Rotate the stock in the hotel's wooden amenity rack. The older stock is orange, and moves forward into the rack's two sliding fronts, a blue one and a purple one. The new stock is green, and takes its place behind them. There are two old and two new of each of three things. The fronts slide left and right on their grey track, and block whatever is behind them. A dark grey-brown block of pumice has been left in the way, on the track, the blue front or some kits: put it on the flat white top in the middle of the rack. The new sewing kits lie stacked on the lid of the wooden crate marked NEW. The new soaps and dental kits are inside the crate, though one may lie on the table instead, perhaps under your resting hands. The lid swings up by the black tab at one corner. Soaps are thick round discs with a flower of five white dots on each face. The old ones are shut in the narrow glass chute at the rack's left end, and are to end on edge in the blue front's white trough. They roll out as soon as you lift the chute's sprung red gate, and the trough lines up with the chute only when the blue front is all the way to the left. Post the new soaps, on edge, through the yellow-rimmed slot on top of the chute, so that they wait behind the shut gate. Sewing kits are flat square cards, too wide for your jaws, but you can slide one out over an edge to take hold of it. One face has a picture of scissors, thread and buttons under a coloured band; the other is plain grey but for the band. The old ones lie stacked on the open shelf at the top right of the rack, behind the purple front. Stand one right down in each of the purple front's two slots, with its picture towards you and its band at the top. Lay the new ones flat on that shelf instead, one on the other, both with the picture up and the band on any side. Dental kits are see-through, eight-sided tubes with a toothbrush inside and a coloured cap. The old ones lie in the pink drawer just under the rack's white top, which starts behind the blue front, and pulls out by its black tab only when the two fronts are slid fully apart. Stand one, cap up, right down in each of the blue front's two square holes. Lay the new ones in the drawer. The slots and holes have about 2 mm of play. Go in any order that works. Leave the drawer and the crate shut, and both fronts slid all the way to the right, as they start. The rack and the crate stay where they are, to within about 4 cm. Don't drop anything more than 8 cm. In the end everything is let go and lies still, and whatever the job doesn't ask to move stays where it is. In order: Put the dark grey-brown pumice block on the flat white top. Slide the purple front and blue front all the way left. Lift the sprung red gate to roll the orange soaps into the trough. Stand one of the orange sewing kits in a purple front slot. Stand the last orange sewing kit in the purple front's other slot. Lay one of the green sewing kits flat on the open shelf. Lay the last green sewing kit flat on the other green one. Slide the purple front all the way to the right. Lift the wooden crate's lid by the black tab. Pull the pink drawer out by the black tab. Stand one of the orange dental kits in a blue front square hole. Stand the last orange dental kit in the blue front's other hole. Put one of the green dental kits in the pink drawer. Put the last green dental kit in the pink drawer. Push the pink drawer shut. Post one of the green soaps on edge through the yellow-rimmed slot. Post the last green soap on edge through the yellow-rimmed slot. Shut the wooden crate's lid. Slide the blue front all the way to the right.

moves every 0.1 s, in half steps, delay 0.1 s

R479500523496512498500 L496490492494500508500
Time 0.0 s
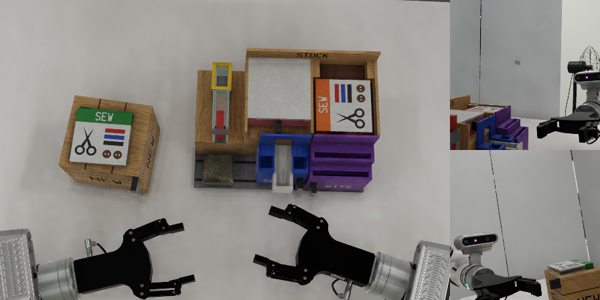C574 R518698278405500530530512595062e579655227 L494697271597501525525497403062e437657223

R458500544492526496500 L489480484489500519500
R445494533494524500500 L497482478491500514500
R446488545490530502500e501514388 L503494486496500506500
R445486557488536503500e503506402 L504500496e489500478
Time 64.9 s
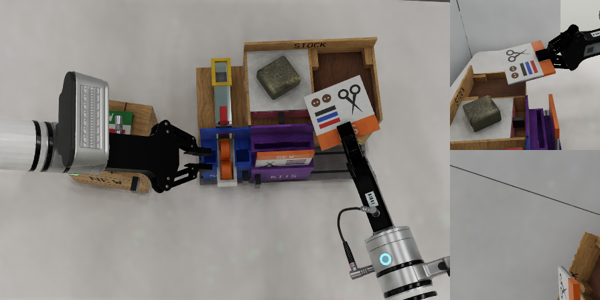C574 R542681311469510595538593502006e588652187 L500690301585552508505507400014e409622251

R490472492504478466494
R490474494504476466494
R490478494503476468494
R490478496505476468494
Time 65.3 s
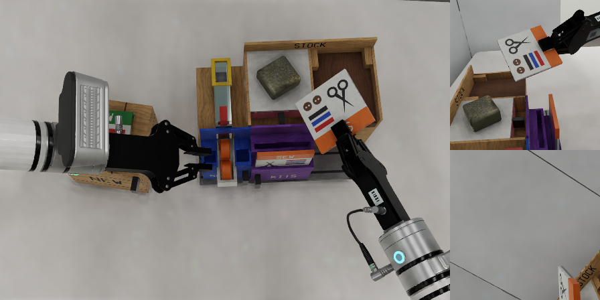C574 R540675310457516589557581512006e599647190 L500690301585552508505507400014e409622251

R488482497505476468494
R490484496502476466494
R488486497502476466494
R488490499501476468494
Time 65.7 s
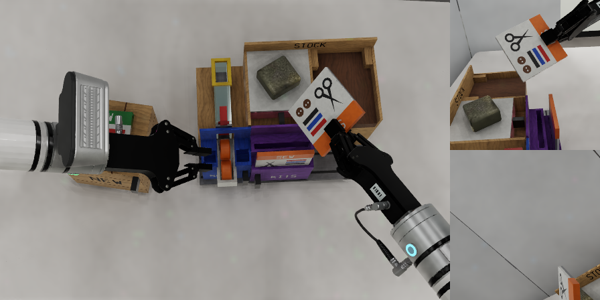C574 R537671309447526581570567525006e609640197 L500690301585552508505507400014e409622251

R488492501501476468494
R488492503501476468494
R486496501501476468494
R484498501499474468494
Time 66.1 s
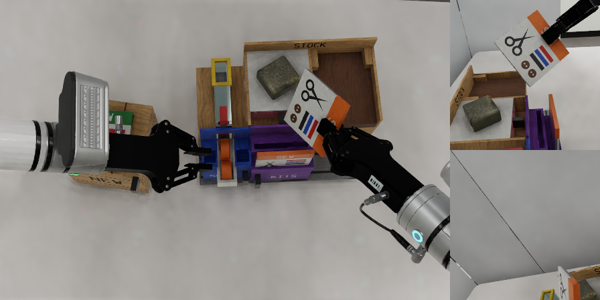C574 R534670308442539571578550537006e618630210 L500690301585552508505507400014e409622251

R486500501499474468494e526416589
R486498505501476468494
R486500505501476468494
R484498503499474470494
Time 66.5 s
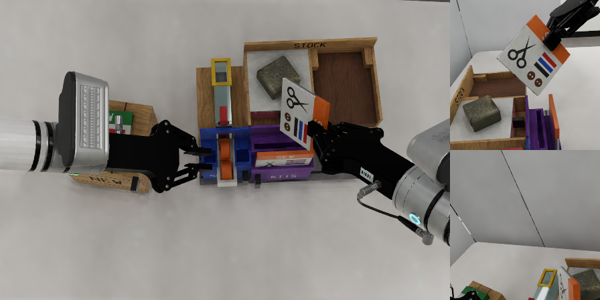C574 R530672307440555558579531552006e621612229 L500690301585552508505507400014e409622251

R488498505499474468494e480398583
R488494509501476468494
R484492509501476470494
R484496507499476470494
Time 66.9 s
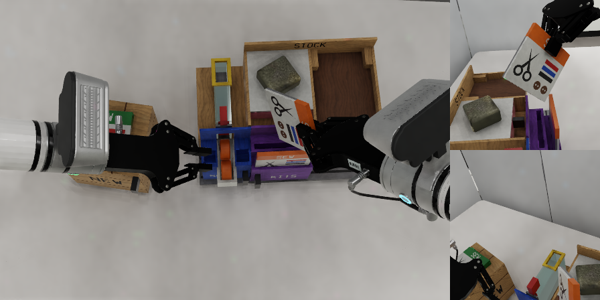C574 R528673307445569546574515566006e616595244 L500690301585552508505507400014e409622251

R486496507499474472494
R486496505499474474494e444436545
R486498505497476474494e448458538
R486500507497474474494
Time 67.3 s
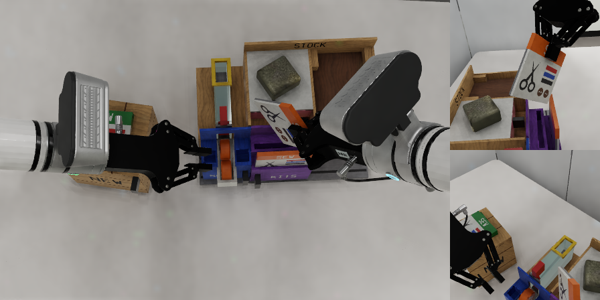C574 R526674308452580537563503577006e607584253 L500690301585552508505507400014e409622251

R484506501493474474494
R486508499493474474494
R486510499493472476494
R488512499493472476494
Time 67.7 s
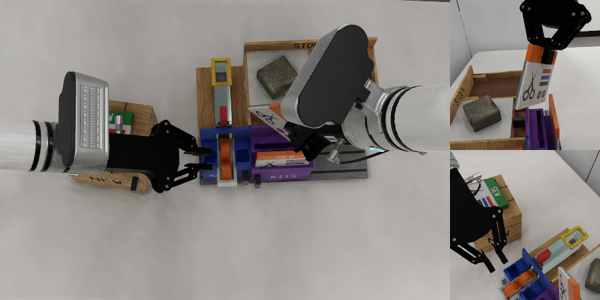C574 R525675309463589525547495588006e597582260 L500690301585552508505507400014e409622251

R490514498491472476494
R490514498491470476494
R492516496491472476494
R490516496491472476494
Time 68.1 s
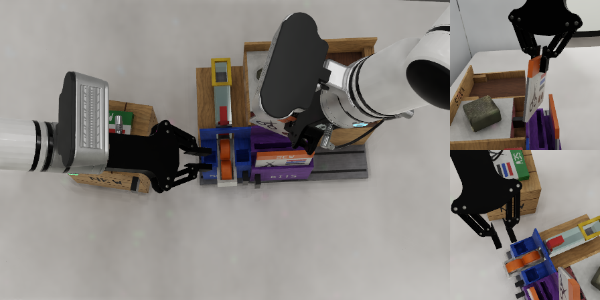C574 R525678310475596514527493596006e585584266 L500690301585552508505507400014e409622251

R494518498491470476494
R494518496491470476494
R496520496489472476494
R494520496489470476494
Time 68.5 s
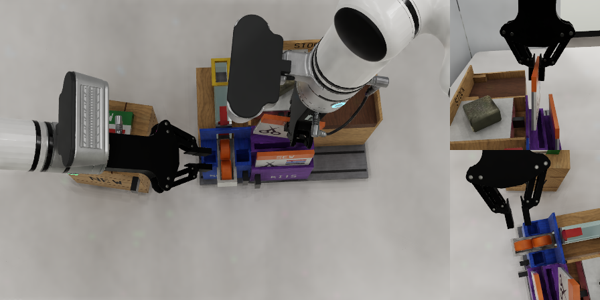C574 R526682311493600503502497600006e569588270 L500690301585552508505507400014e409622251

R494520494493482484494
R492518490498494494494
R500516498
R500514502500498498494
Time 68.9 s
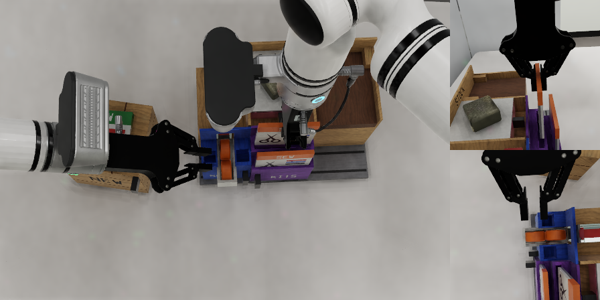C574 R525685310499600500494500600006e559591271 L500690301585552508505507400014e409622251

R500514500
R498514498
R498510500500498498494
R500506500
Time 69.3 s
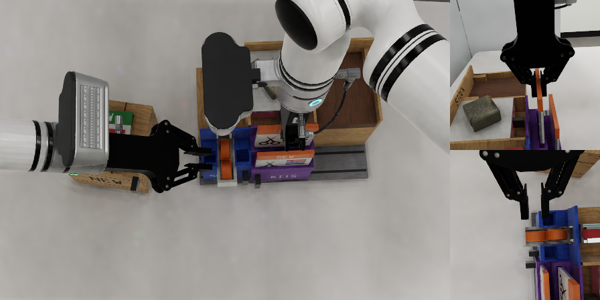C574 R525687310500600500493500600006e558593271 L500690301585552508505507400014e409622251

Re502510500
hold
hold
hold
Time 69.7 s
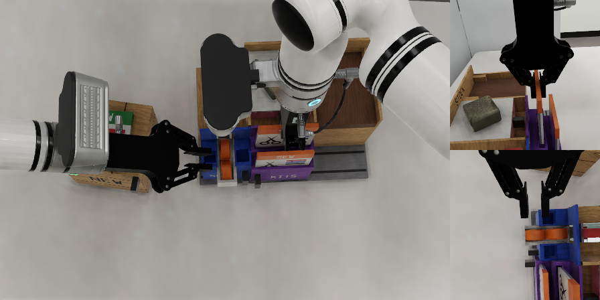C574 R525688310501600500493500600006e558594271 L500690301585552508505507400014e409622251

hold
hold
hold
hold
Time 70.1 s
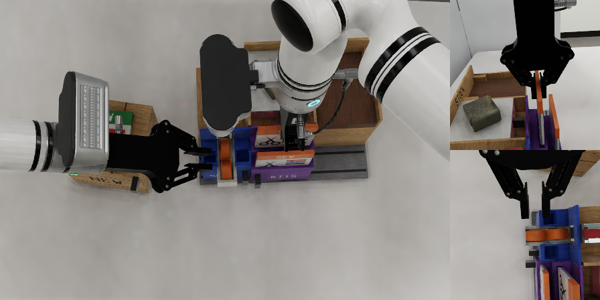C574 R525688310501600500493500600006e558594271 L500690301585552508505507400014e409622251

hold
R500502500
R500502502
R500506502
R500508500
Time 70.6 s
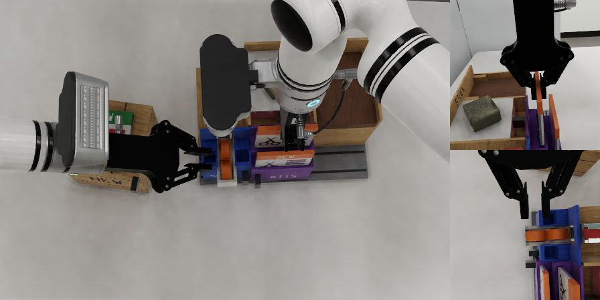C574 R525688310501600500493500600006e558595271 L500690301585552508505507400014e409622251

R500512500
R500514502
R502516502
R500500500
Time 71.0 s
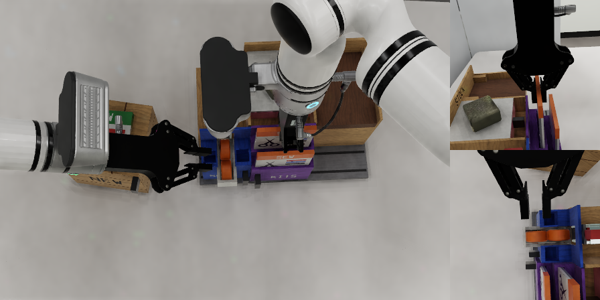C574 R525689310501600500493500600006e557595271 L500690301585552508505507400014e409622251

R500500500
R500498500
hold
R500494500
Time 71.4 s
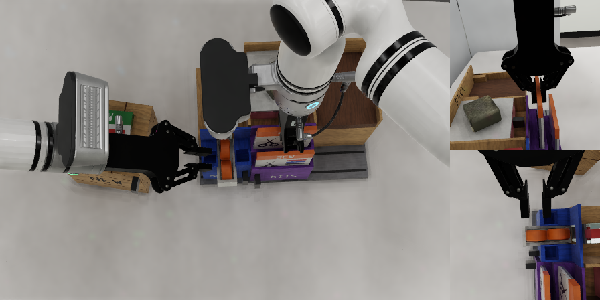C574 R525690310501600500492500600006e558595271 L500690301585552508505507400014e409622251

R500488500
R502488502
R500488504
R500492504
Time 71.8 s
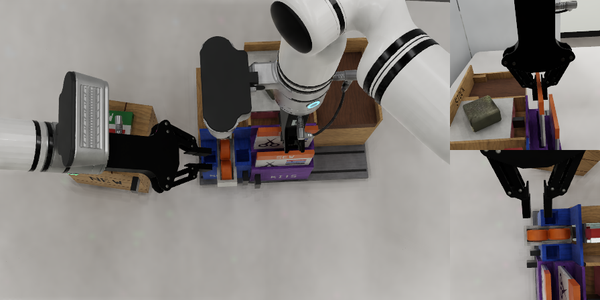C574 R525688310501600499493501600006e558595271 L500690301585552508505507400014e409622251

R500496504
R500498504
R500498504
hold
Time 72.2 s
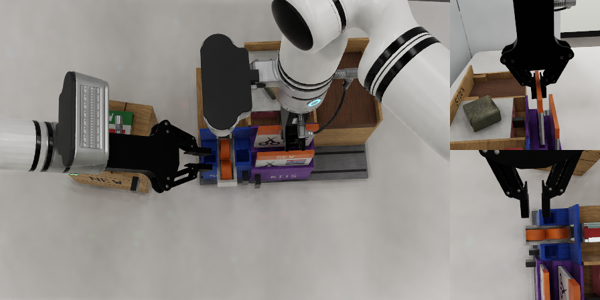C574 R525688310501600500493500600006e557594271 L500690301585552508505507400014e409622251

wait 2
R500500500500502496494
R502504500500502492494
R500510496500500494494
R500512498
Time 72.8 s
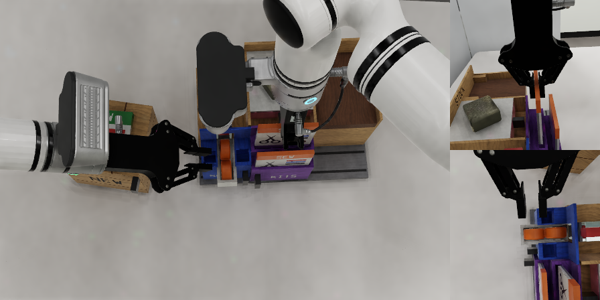C574 R525688310503600500494500600006e555595270 L500690301585552508505507400014e409622251

R502512500
R504514500
R504516500
R502516500
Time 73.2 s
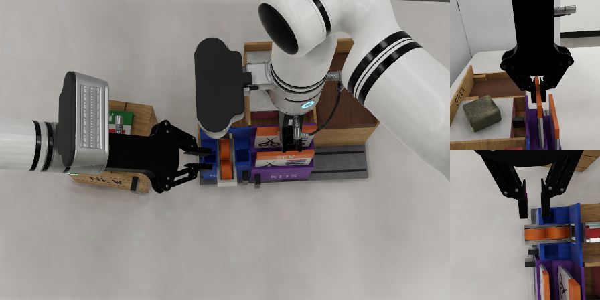C574 R525690310504600500493500600006e555596270 L500690301585552508505507400014e409622251

R500516498
R502516500
R502512500
R502512500
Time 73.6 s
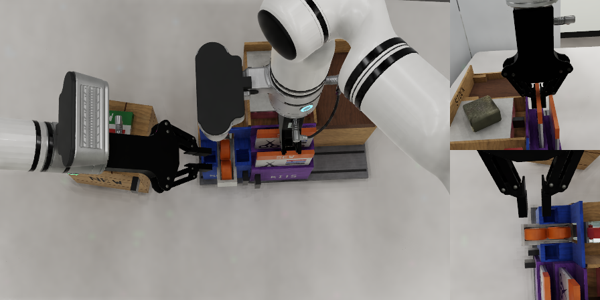C574 R525692310504600500493500600006e554598270 L500690301585552508505507400014e409622251

R502514500
R502516498
R502510500
R502506500
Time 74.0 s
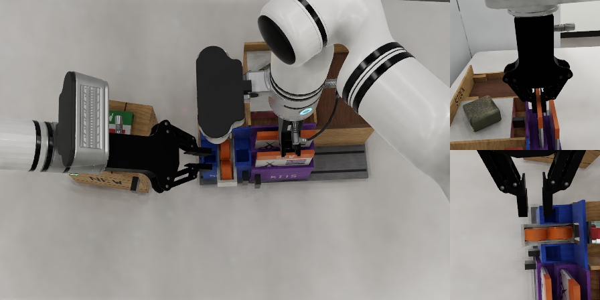C574 R525694310504600500493500600006e554599270 L500690301585552508505507400014e409622251

hold
hold
hold
R500502500500500498514 L486500509511496512486
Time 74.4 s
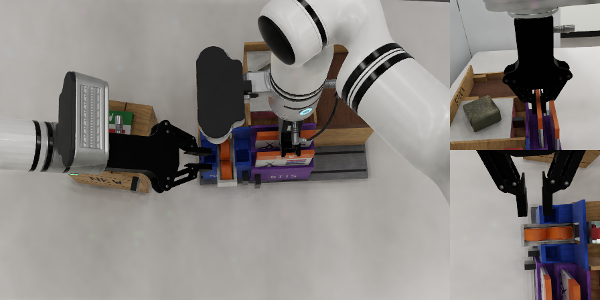C574 R525695310504600500493500600006e554599270 L500690301585552508505507400014e409621251

R500500500500500498507 L473500517521490523486
R500500498500500500505 L457500526525488529494
L453500530527490529500
R502470504 L457496530527490529500
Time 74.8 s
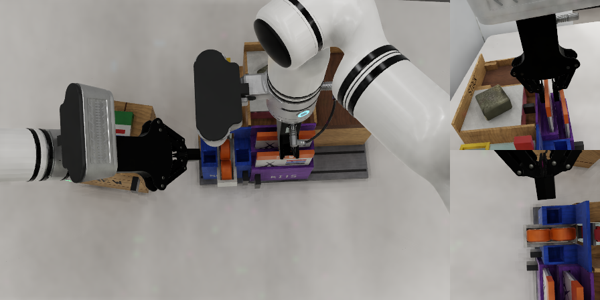C574 R525695310504600500493501600013e554599270 L496690303576562520509520403000e404612250

R500444504 L461494528527490529500
R516436495508496506500 L461490532527492529500
R535442484516492509500 L466484536527494527500
R542458494514496507500 L481480531521496517500
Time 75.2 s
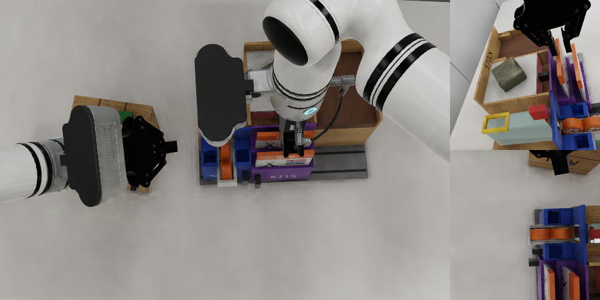C574 R526686308502600503491497600013e562592270 L487692307560572535510537408000e405597254

R546462498516496509500 L485480531517496515500
R547462484519490513500e617470471 L471496521513490519500
R551462488519494511500e606476465 L467504516507484520500
R532480501510500506500 L455508520509482528500
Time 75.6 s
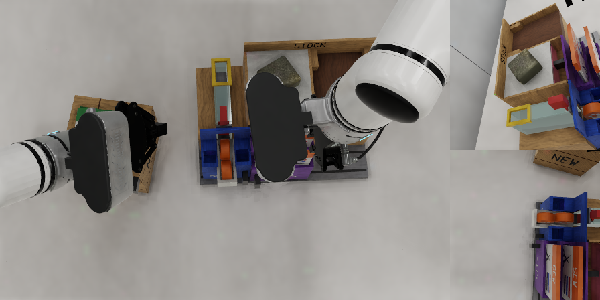C574 R535679305494599514485485598013e582584267 L484689312551573546506550414000e410589258

R510492502 L453506522511484530500
L453506524511486532500
L453506526509486532500
L475504515505494518500
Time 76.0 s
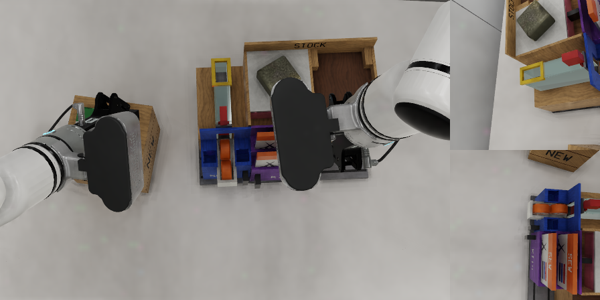C574 R538677305493598517486482597013e588582265 L473691318528577557503558419000e414588261

L480504511505494516500
L471506515507492520500e508526508
L473506513505494520500e504532506
L478510503501494512500
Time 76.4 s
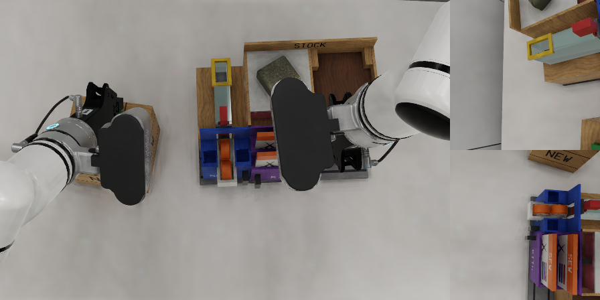C574 R537677305493598517486482597013e588582265 L467691321513578562497562422000e417591264

L484510505502494508500
L490512506502496506500
L492512508502498506500e490536494
L492510506e484540491
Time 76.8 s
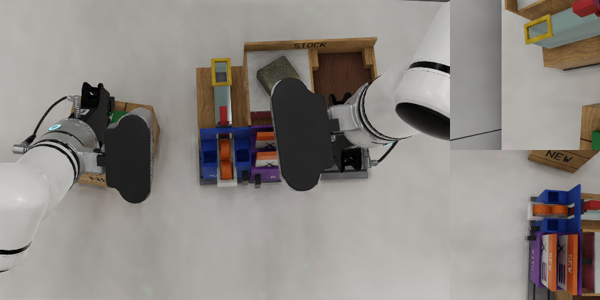C574 R537677305493598517486482597013e588582265 L465692323508577563496564423000e418595265

L486516501498496504500
L486512503500496506500
L494508506e494534492
L496506504e485538487
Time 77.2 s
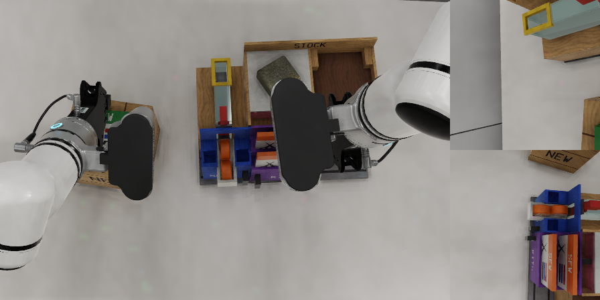C574 R537677305493598517486482597013e588582265 L463694324505577564495564423000e417600264

L492508498
L496506496
hold
hold
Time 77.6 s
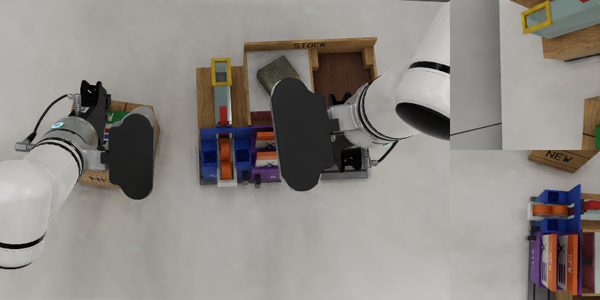C574 R537677305493598517486482597013e588582265 L463695324504577564496564423000e415604262

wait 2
L500510502500500502500
L500522502
L502518496e496534490
L502508490e489530486
L499504474
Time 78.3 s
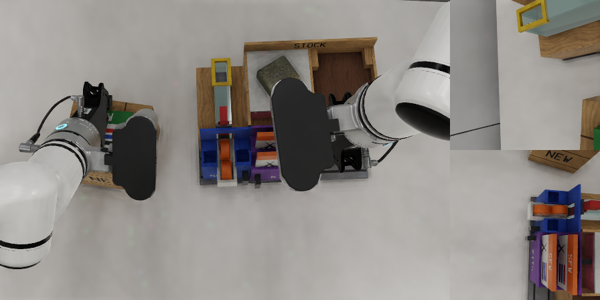C574 R537677305493598517486482597013e588582265 L463697325504577564495564423000e415608261

L498504462
L498502458
L494502458
L495486476e487510487
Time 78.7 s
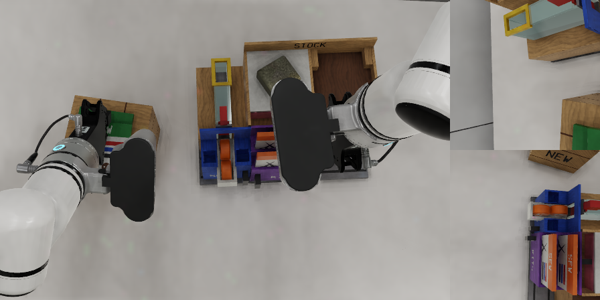C574 R537677305493598517486482597013e588582265 L463698318504577564495564423000e412610259

L498468496e490496492
L481468479500506496526
L464474452500514494526
L447476444502514494520
